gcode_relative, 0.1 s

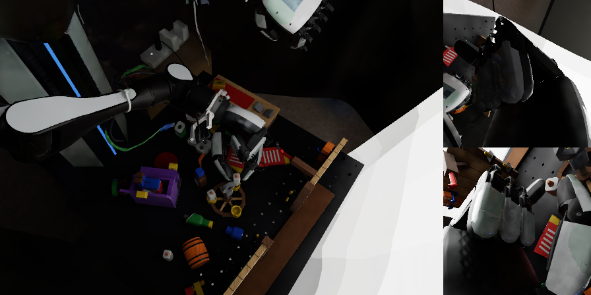R 500 13 59, 37 -50 -78, -85 -52 -7, 15, tips 39 91 68, 39 51 73, 24 75 5, 40 72 -8, 55 71 -20. L 434 268 212, -1 -1 -100, 100 1 -1, 22, tips 19 -96 80, 18 -47 81, 14 -73 18, 31 -74 7, 48 -74 -3. Camera 628 -214 665, -28 38 -88, 80 59 0

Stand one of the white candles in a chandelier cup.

T1 G91 G1 X-0.6 Y-1.0 Z0.0 A-0.4 B0.1 C-0.5 S0.0
T2 G91 G1 X0.0 Y0.0 Z0.0 A0.0 B0.0 C0.0 S27.4
